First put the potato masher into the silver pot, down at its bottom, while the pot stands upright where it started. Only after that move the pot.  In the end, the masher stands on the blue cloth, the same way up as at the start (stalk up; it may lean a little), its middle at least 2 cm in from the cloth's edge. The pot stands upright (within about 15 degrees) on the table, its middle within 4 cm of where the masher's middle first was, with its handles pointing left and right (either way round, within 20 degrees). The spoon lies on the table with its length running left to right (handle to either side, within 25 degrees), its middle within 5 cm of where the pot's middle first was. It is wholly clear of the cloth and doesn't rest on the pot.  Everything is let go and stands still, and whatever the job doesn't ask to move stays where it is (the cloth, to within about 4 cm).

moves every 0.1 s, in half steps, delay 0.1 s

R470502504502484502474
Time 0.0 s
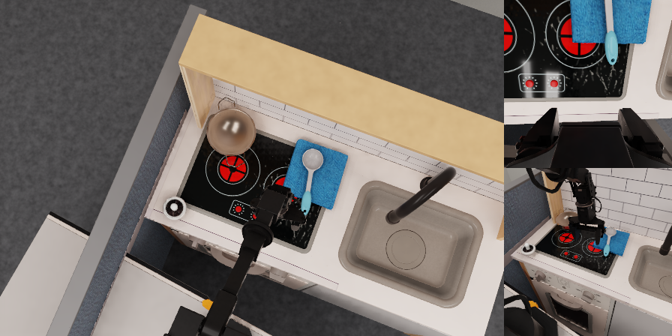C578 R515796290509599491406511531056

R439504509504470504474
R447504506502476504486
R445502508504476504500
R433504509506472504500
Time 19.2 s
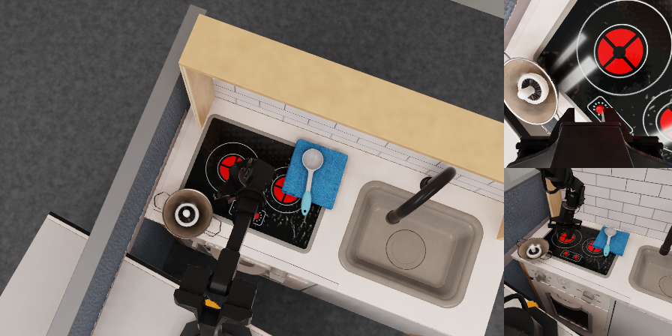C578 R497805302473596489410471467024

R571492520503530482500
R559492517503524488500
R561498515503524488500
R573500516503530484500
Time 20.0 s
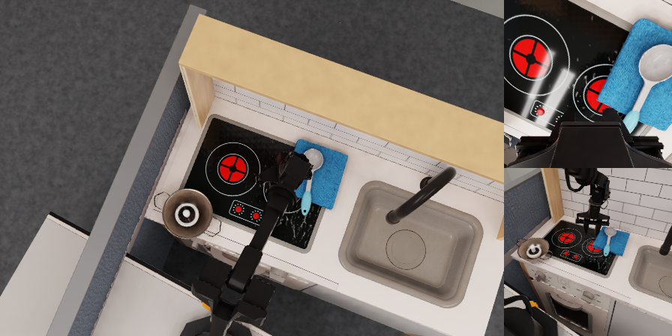C578 R518805308490600498401490496024

R549502510503520490500
R545502510503518490500
R542502507503518492500
R534502505501516492500
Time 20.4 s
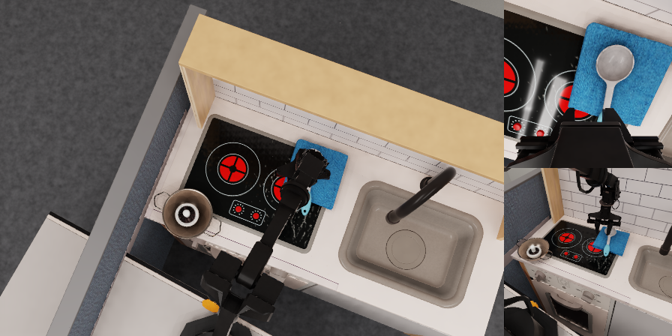C578 R526806310496600500400496507024

R530500506501512492500
R526498506502510494500
R516504501502508498500
R510508497
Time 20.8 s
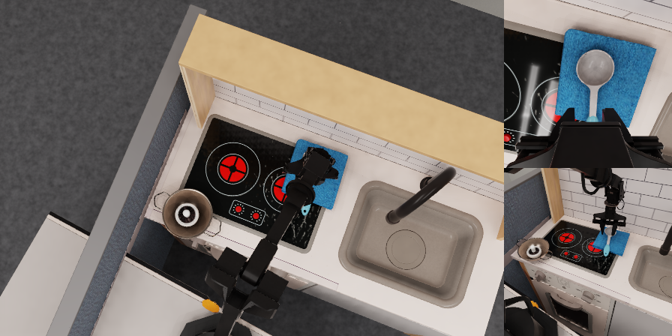C578 R529806311499600500401499512024

R506510496
R504510494
R502506494
R504502496
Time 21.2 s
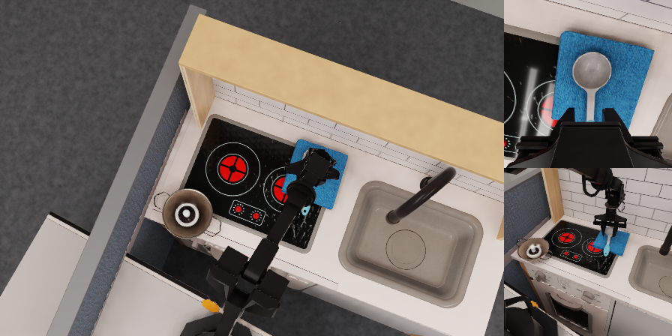C578 R529808311500600501401500512024

R506500498
R504500498
R504500498
R506498498
R504500498
hold
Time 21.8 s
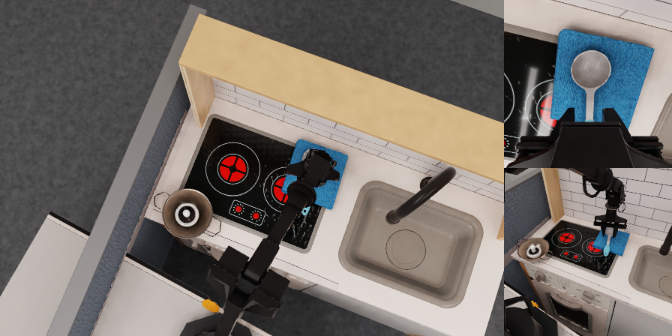C578 R530808310500600501401500513024

hold
hold
R502514498
R502530498
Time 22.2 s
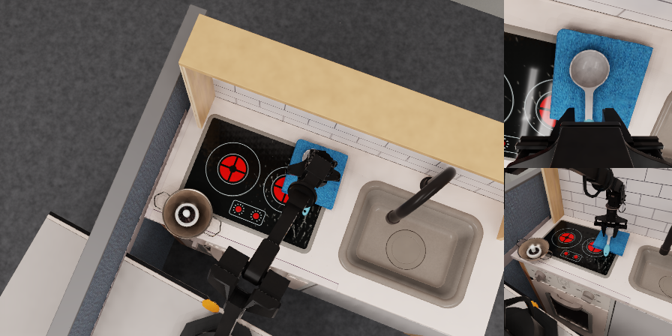C578 R531809311500600502401500514024

R498536496
R498532496
R498518498498500500476
R498506498498500500476
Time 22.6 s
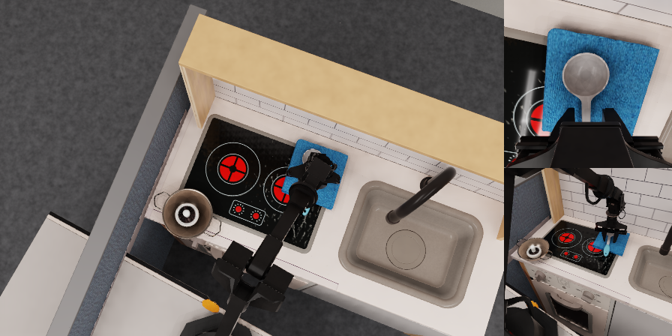C578 R531814310500600501401500514011

R498502498500498500489
R496502498500498500491
R498500500500500500491
R498500498500500500491
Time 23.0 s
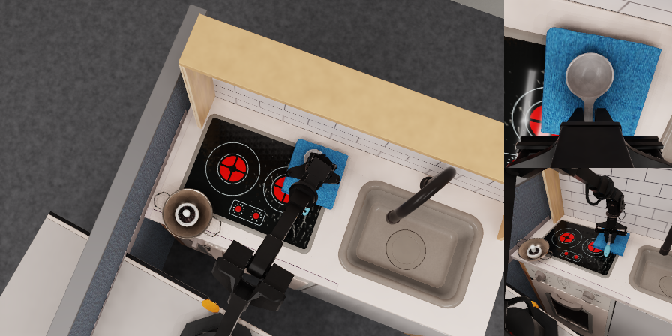C578 R531814310501600501401500515010

R496482502
R494462506
R494452506
R497444508
R499460510
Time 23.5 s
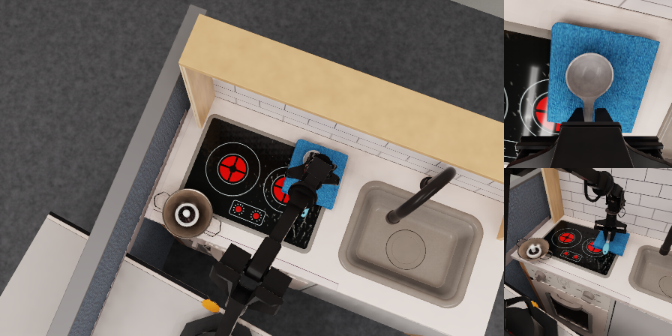C578 R530809309499600499401499516010

R501480508
R500490504
R500490504
R500490504
R502490504
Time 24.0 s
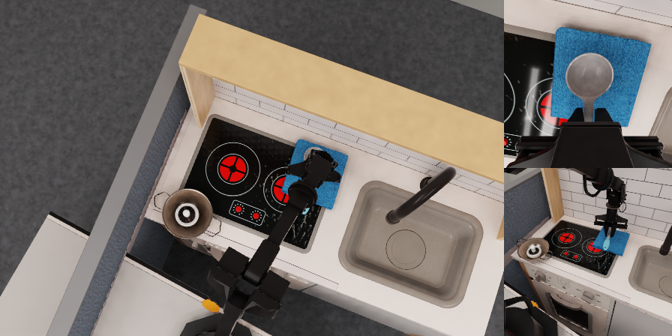C578 R530807310499600500401499516010

R500494504
R500496502
hold
hold
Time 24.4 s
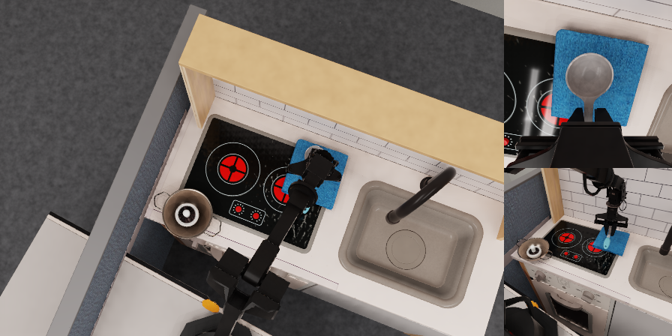C578 R530806310500600501401499516010

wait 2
R481500511500482500491
R462502521498466500491
R452504526498458500491
R452506528500458500491
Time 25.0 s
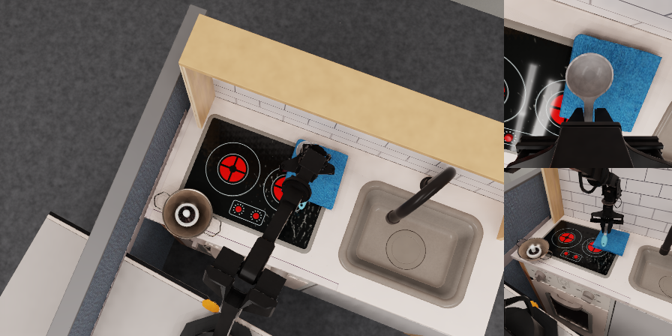C578 R524805315500600501400500495010

R452510526500460500491
R452512526500460500491
R452514524498458502491
R452514524498458502491
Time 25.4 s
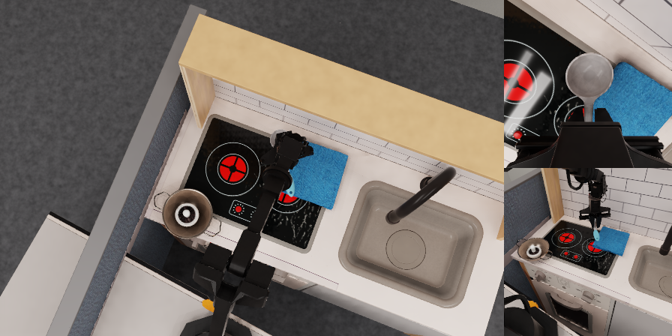C578 R516806319501600502405501470010

R452516524498460500491
R450518526498460502491
R450518524498460502491
R452520522498460502491
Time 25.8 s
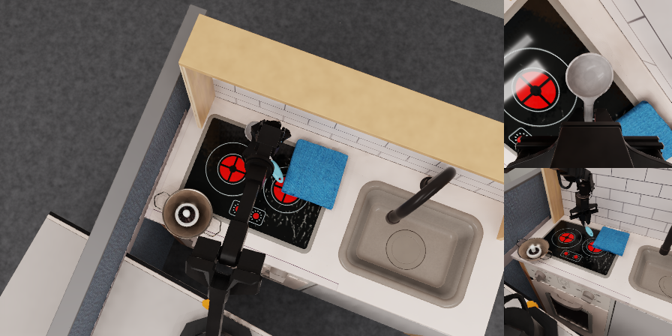C578 R507808324500600502416501445010

R456522523498458502491
R458522521498460500491
R463524517498462500491
R465520515498462502491
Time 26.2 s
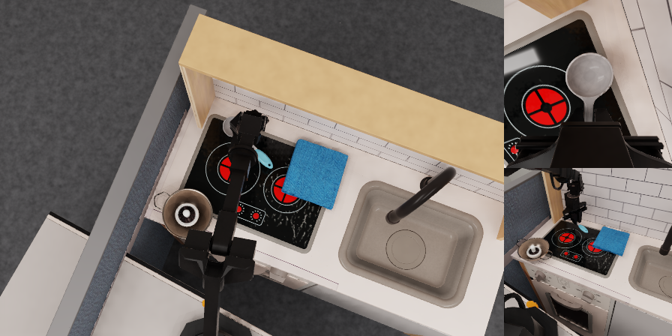C578 R498811330500600502438501422010

R479516508498476502491
R486518505498478500491
R486520505498474500491
R488520505498476500491
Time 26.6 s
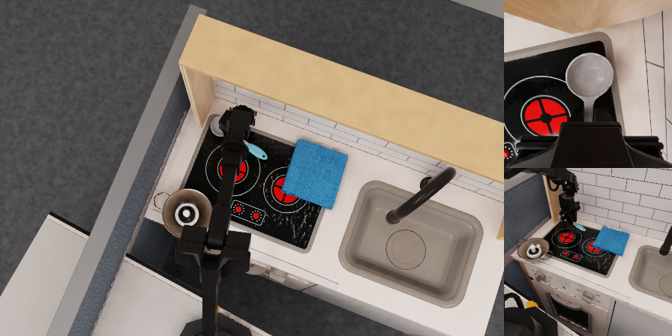C578 R495812331500600501450501413010

R492516503498484502491
R496518498498494502491
R498520496
R498522494
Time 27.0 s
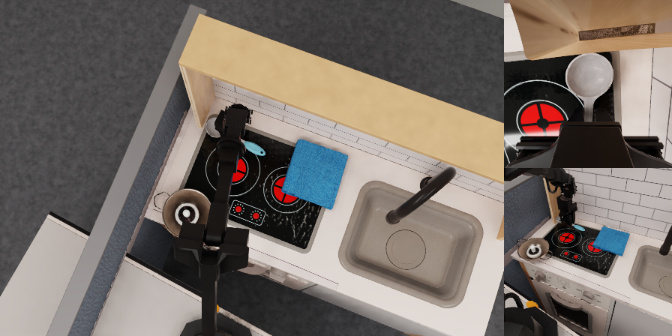C578 R494814331500600501456501410010

R498522494
R498518494498498500515
R498514496498498500515
R498512496498498502512
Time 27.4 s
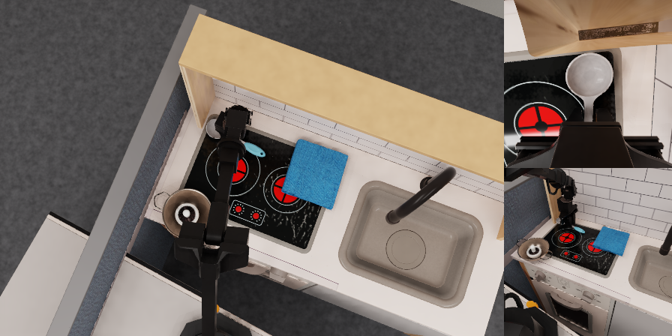C578 R494815331500600501456501410022

R498512496
R498510496
R498512496
R500508498
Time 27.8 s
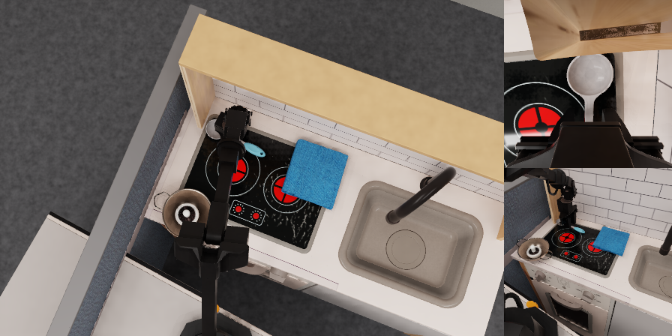C578 R494816331500600501456501410024

R500506498
hold
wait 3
R500474502
R500446504
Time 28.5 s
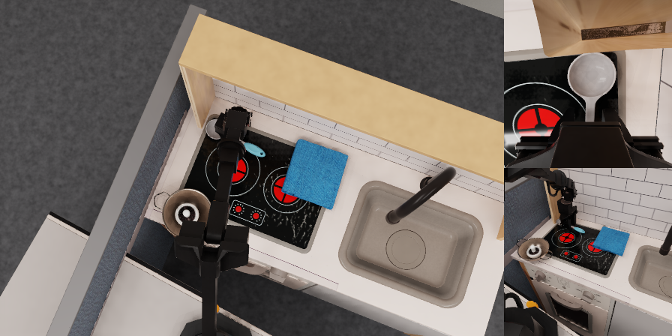C578 R494817331500600499457499410024

R487442483502506498506
R475442466506512498506
R473456464504512500500
R469470459504512500500
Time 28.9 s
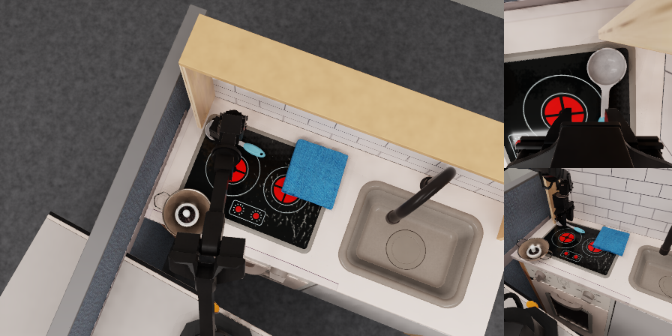C578 R491808325500600499453499412030

R466476449502514500500
R468478453502510500500
R466480453504510498500
R462484445502514500500
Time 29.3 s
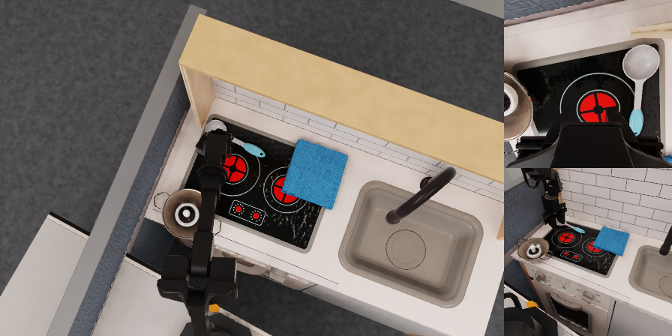C578 R485806314500600499445499416030

R466482453502510500500
R466484453504510500500
R464486449504512500500
R465486455502510500500
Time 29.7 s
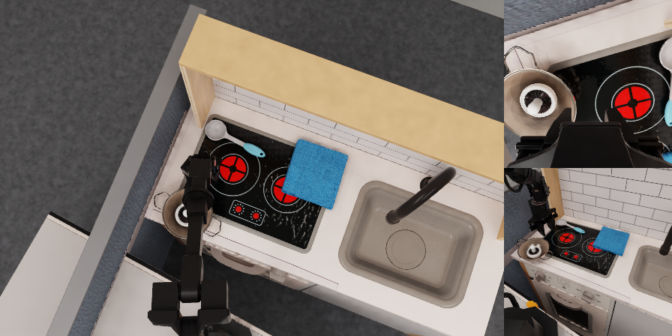C578 R479804303501600499439500421030

R471490466504510500500
R474494468502508502500
R478494472502506502500
R483494481504508500500
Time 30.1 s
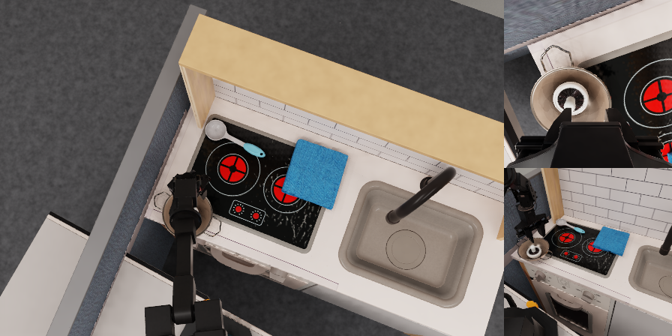C578 R474804297501600499435500424030

R485494483502506500500
R487494487502504500500
R492502493
R496506498
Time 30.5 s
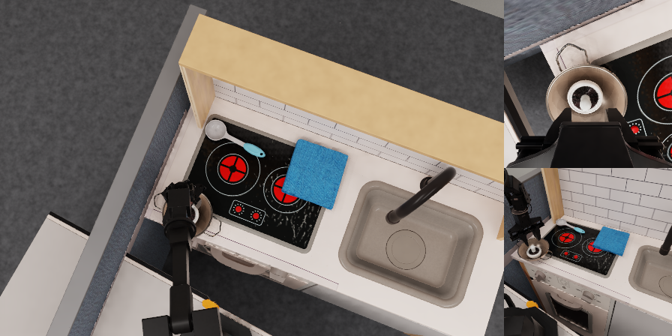C578 R472804294501600500433500426030

R498510498
R496512498
R496506500
hold
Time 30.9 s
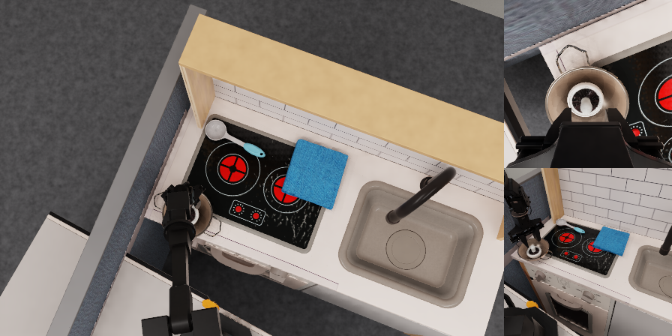C578 R472805294501600501433502426030

hold
hold
hold
R500512500
R502526500
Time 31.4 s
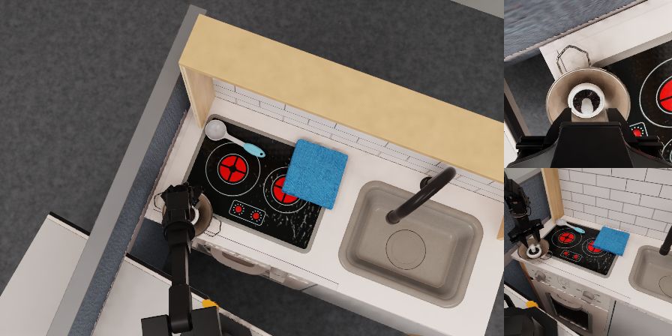C578 R472806294501600502432502426030

R500530498
R500528498
R500516498498498502470
R500506498498498502470
